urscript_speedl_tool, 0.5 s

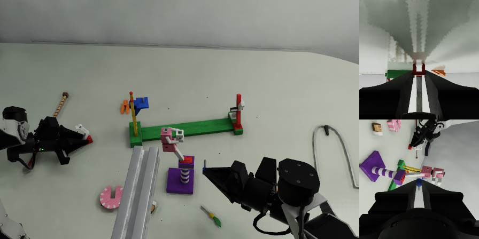R 63 532 321, -79 24 57, -28 -96 1, 9. L -292 689 534, 73 50 46, -53 -1 85, 17. Camera 708, 0 75 67, 100 0 0

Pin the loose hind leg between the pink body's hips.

speedl(in_tool([0.000, 0.000, 0.000, 0.00, 0.00, 0.00]), a=5) # right
rq_move(255) # right
speedl(in_tool([-0.035, -0.008, -0.014, 0.03, 0.00, 0.02]), a=5) # left
rq_move(255) # left
